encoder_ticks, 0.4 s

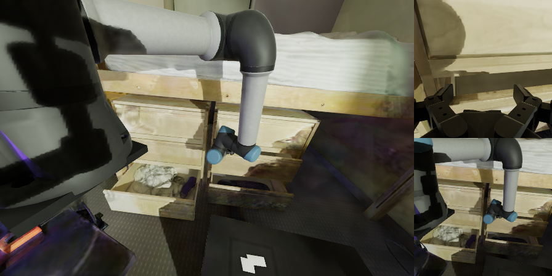R joints -205 -5 84 -52 65 162, 693 -65 -671, 91 3 -41, 7 -99 9, 85. Camera -62 -218 -172, 82 31 -48, 39 -92 7
-290,1994,3001,1452,2790,3893,85

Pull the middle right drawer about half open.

-301,1997,2879,1711,2724,3804,85
